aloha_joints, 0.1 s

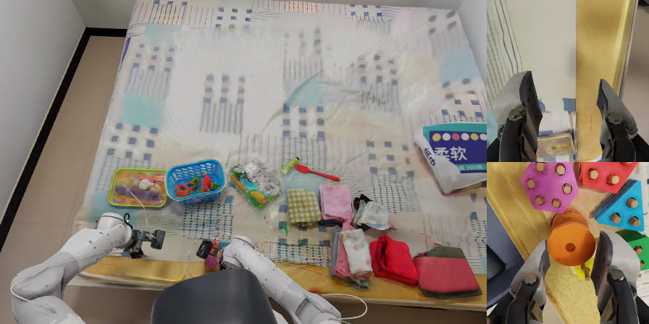R joints -75 -79 39 -79 -74 -16 69, 335 17 78, 12 25 -96, 89 -45 0, 42. L joints 31 -42 14 -68 76 -46 3, 384 319 131, -4 -27 -96, -99 14 1, 56. Camera 55 -38 1428, 47 -3 -88, -6 -100 0
[0.546, -0.729, 0.247, -1.180, 1.330, -0.802, 0.058, 0.45, -1.304, -1.376, 0.687, -1.384, -1.288, -0.277, 1.210, 0.33]

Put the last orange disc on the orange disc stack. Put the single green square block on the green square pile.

[0.541, -0.728, 0.254, -1.183, 1.327, -0.797, 0.057, 0.45, -1.302, -1.380, 0.684, -1.371, -1.292, -0.277, 1.205, 0.28]
